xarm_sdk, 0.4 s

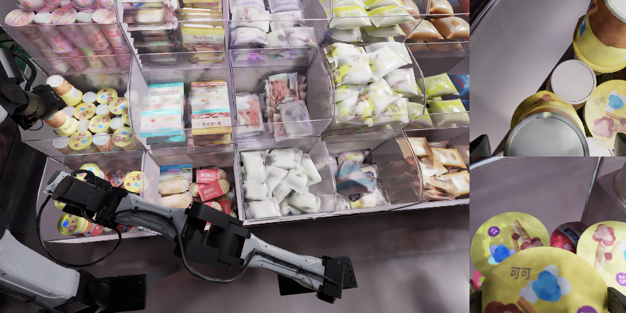R 270 380 64, 34 74 -58, 91 -42 0, 66. L 488 451 176, 47 36 -81, 61 -79 0, 70. Camera 83 -38 705, 39 -7 -92, -8 -100 4
right.set_servo_cartesian([269.8, 379.6, 63.9, 180.0, -54.7, 65.3])
right.set_gripper_position(569)
left.set_servo_cartesian([488.3, 450.8, 176.5, 179.7, -36.3, 38.0])
left.set_gripper_position(602)

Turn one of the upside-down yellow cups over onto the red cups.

right.set_servo_cartesian([267.5, 373.3, 29.9, 180.2, -52.6, 65.1])
right.set_gripper_position(450)
left.set_servo_cartesian([482.9, 450.4, 158.5, 179.9, -34.9, 37.8])
